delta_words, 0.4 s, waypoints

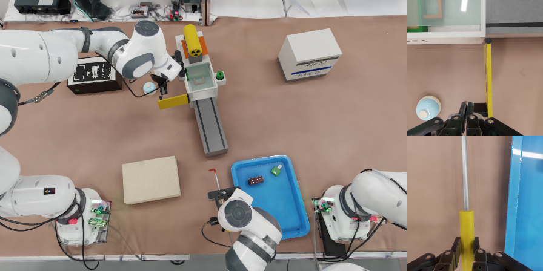R 77 990 27, -1 100 -2, 98 1 22, 18. L -178 888 539, -2 100 1, 22 1 -98, 0. Camera 1053, -1 94 35, 100 1 0

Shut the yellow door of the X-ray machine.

R left 4 down 42 away 11 tipaway 1 close 18 L right 11 down 36 near 17 tipright 1
